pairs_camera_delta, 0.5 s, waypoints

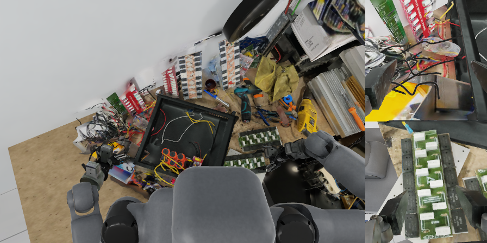R 328 178 1181, -57 32 75, -11 -94 31, 62. L -267 88 1115, 22 -57 79, 96 27 -8, 88. Camera 1267, -1 -32 -95

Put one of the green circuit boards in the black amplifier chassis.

R: position x=-32 y=+19 z=+39 rotation rx=+0.1 ry=+0.0 rz=+0.1 grip=-1
